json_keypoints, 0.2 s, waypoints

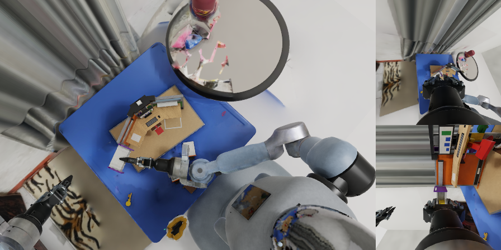R 469 182 188, 82 57 1, 1 0 -100, 40. L 491 291 471, 28 -51 -82, -26 -86 44, 16. Camera 267 52 1304, 10 -11 -99, -73 -69 0
{"right": {"points": [370.6, 112.9, 187.3, 468.8, 181.5, 218.0, 469.2, 181.7, 158.1]}, "left": {"points": [457.6, 352.3, 569.2, 486.0, 276.1, 479.1, 495.2, 306.8, 463.2]}}

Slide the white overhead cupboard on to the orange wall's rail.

{"right": {"points": [371.9, 106.3, 186.6, 470.3, 175.0, 197.2, 470.4, 175.0, 177.2]}, "left": {"points": [457.6, 352.2, 569.3, 486.0, 276.1, 479.2, 495.2, 306.8, 463.3]}}
